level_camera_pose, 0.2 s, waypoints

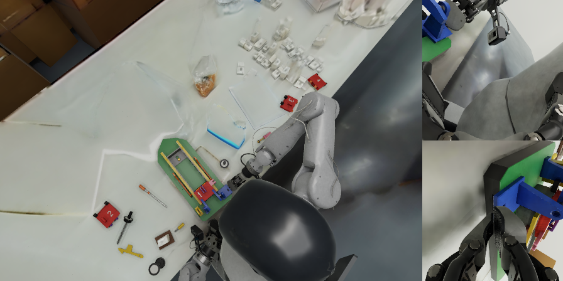R 99 1151 115, -61 61 -50, -47 -79 -39, 0. L 63 1066 -61, 57 3 82, 55 -76 -36, 119. Camera 1186, 0 95 30, 100 0 0
R525788279439561450453421461000 L516766235557503582555424464119

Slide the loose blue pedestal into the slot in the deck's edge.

R524788278439561450453421461000 L516767235557503582555424464120
